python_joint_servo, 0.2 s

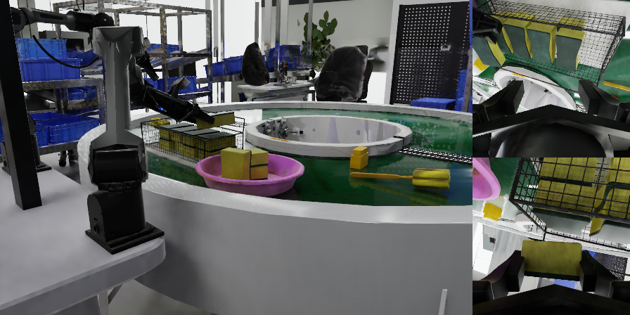R joints 55 122 -83 -75 61 103, 411 -21 130, 87 -25 -43, 17 96 -22, 53. L joints -3 85 -73 -24 53 4, 372 217 234, 50 -34 -79, 6 93 -37, 68. Camera -315 -960 327, 65 72 -25, 74 -67 0
right.servo_j([0.952, 2.132, -1.448, -1.311, 1.065, 1.794])
right.gripper.move(0.053)
left.servo_j([-0.047, 1.491, -1.282, -0.419, 0.931, 0.068])
left.gripper.move(0.068)

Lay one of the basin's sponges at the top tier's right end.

right.servo_j([0.953, 2.167, -1.419, -1.342, 1.063, 1.854])
right.gripper.move(0.047)
left.gripper.move(0.069)
